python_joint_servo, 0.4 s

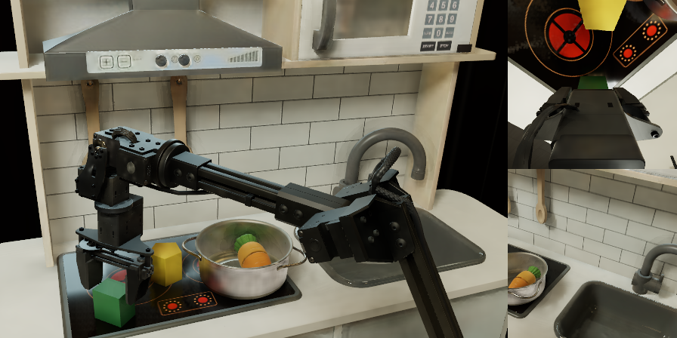R joints 38 29 -31 4 92 86, 315 262 43, -6 6 -100, -74 -67 0, 50. Camera -207 318 396, 85 -36 -39, -38 -93 3
arm.servo_j([0.665, 0.509, -0.544, 0.068, 1.613, 1.498])
arm.gripper.move(0.050)

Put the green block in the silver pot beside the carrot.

arm.servo_j([0.667, 0.508, -0.506, 0.067, 1.576, 1.489])
arm.gripper.move(0.051)
